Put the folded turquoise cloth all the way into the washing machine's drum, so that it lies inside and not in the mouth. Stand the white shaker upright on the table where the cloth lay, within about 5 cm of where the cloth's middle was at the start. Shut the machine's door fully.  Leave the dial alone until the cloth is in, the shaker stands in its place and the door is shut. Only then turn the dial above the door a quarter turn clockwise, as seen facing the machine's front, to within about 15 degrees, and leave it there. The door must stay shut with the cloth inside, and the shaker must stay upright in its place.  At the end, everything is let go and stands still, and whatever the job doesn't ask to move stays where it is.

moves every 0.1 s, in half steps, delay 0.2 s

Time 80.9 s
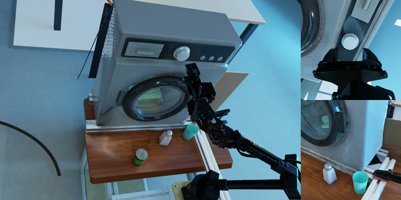C549 R565622383478499598463407491049

hold
hold
hold
hold
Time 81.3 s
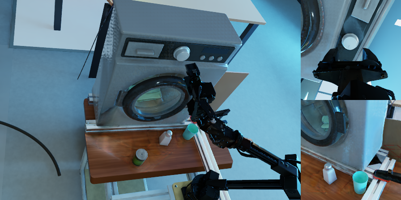C549 R565622383478499598463407491049

hold
hold
hold
hold
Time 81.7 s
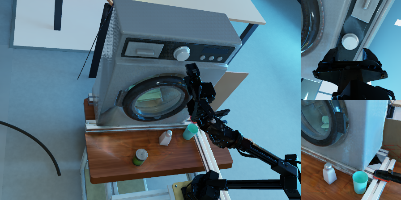C549 R565622383478499598463407491049

done
